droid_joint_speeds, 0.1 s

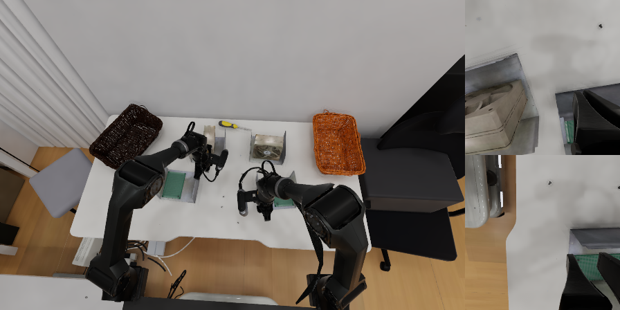R joints 36 114 -55 -2 33 -62, 259 -117 124, 0 0 -100, 99 13 0, 29. L joints -24 134 -94 -5 50 80, 401 101 109, 0 -8 -100, -97 26 -2, 4. Camera 0 -25 1021, 46 2 -89, 5 -100 0

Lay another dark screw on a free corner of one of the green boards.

[0.35, 0.24, -0.08, -0.06, -0.21, 0.44, 0.70, 0.38, -0.17, 0.27, -0.23, -0.10, 0.25, 1.00]
